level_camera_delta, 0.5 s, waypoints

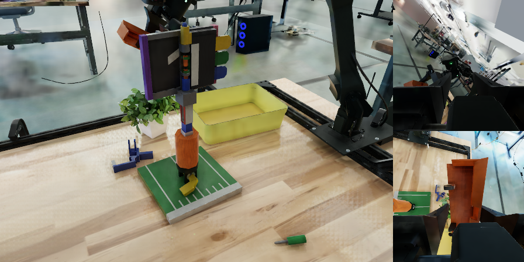R -104 202 661, -56 82 -11, -47 -22 85, 51. L -129 -12 524, 45 -10 89, 61 -69 -39, 40. Camera 452, 0 55 83, 100 0 0

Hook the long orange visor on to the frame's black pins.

R500500502500500501459 L494589559520526574520
